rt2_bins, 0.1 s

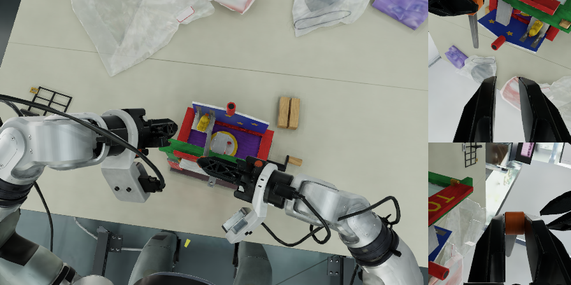R 243 14 282, 21 93 -30, -11 33 94, 14. L 277 78 319, 40 -45 -80, -4 86 -50, 17. Camera 141 -16 837, 24 4 -97, 17 -98 0

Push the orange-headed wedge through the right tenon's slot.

0 123 118 125 135 130 126 255 126 125 125 127 131 125 201
